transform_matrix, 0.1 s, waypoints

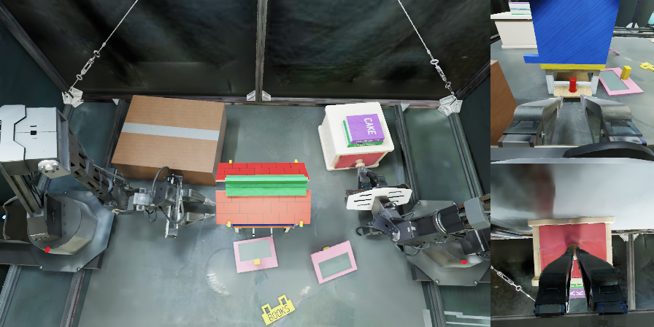R 171 -280 59, 86 12 -51, -13 99 1, 0. L 58 115 44, 3 -96 -29, -100 -4 2, 22. Camera -154 8 792, 42 3 -91, 3 -100 -1
right matrix: -0.502 -0.129 0.855 0.171 -0.057 0.992 0.116 -0.280 -0.863 0.009 -0.505 0.059; gripper: 0.000
left matrix: 0.027 -0.999 0.029 0.058 -0.292 -0.035 -0.956 0.115 0.956 0.017 -0.293 0.044; gripper: 0.022

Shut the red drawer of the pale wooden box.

right matrix: -0.499 -0.130 0.857 0.156 -0.058 0.992 0.116 -0.283 -0.865 0.008 -0.502 0.063
left matrix: 0.030 -0.999 0.035 0.058 -0.294 -0.042 -0.955 0.115 0.955 0.018 -0.295 0.044; gripper: 0.023
